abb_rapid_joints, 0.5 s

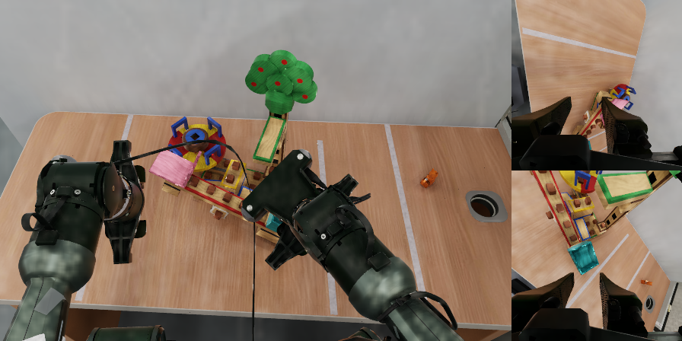R joints 31 53 -36 -19 55 -9, 200 -91 146, 48 2 -88, 66 -66 35, 39. L joints 4 51 -41 1 58 -92, 200 175 169, 45 7 -89, 88 10 46, 50. Camera -112 -31 712, 58 3 -81, 6 -100 0
T_ROB_R: MoveAbsJ [31.3,52.8,-36.1,-18.6,55.0,-9.0], vmax, fine, tool0;
T_ROB_R: g_MoveTo 39.2;
T_ROB_L: MoveAbsJ [3.6,50.7,-40.8,0.9,57.9,-92.4], vmax, fine, tool0;
T_ROB_L: g_MoveTo 49.6;

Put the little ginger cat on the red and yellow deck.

T_ROB_R: MoveAbsJ [18.8,59.5,-41.2,-18.1,52.7,3.7], vmax, fine, tool0;
T_ROB_R: g_MoveTo 38.6;
T_ROB_L: MoveAbsJ [8.5,49.3,-33.8,-1.0,51.5,-90.5], vmax, fine, tool0;
T_ROB_L: g_MoveTo 50.1;
